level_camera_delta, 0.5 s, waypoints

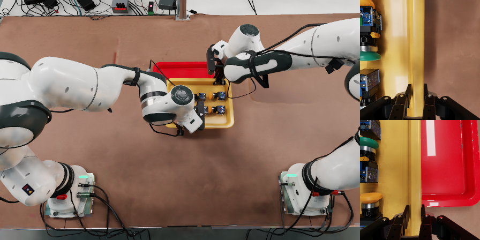R 174 942 564, -21 98 0, -1 0 100, 24. L -5 944 324, -1 100 3, 0 3 -100, 24. Camera 1032, -1 94 35, 100 1 0

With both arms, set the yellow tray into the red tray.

R443514619499498496476 L441513619496496499476
